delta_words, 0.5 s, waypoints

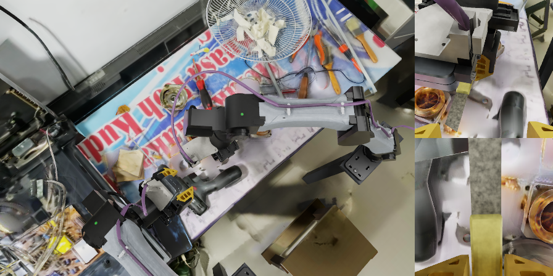R 19 830 189, -21 97 -11, -54 -2 84, 16. L -56 751 92, 68 36 64, 69 -5 -72, 46. Camera 958, 1 97 26, 100 -1 0

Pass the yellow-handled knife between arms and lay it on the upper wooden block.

R right 25 up 21 away 9 tipnear 1 ccw 7 tipright 1 close 16 L right 13 down 14 away 24 tipaway 4 cw 1 tipright 1 close 1
